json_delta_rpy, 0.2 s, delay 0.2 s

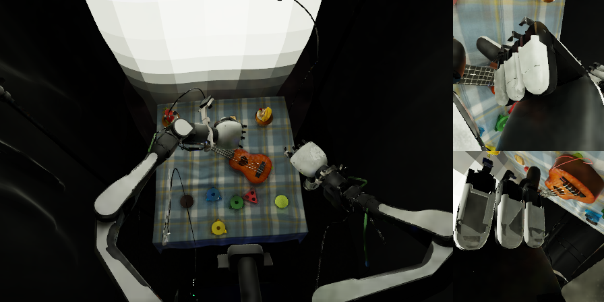R 403 -220 67, 2 42 -91, -87 -44 -22, 93, tips 37 135 71, 40 13 87, 26 79 3, 39 82 -12, 57 74 -22. L 545 29 62, 27 13 -95, -7 -99 -16, 14, tips 24 -92 78, 24 -55 82, 19 -76 14, 35 -76 4, 52 -75 -7. Camera 71 33 1095, 37 -2 -93, -6 -100 -1

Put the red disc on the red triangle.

{"left": {"position": {"x": 9.4, "y": 3.7, "z": -3.9}, "rotation": {"roll": 0.4, "pitch": 0.0, "yaw": 1.4}, "grip": 0.11}}
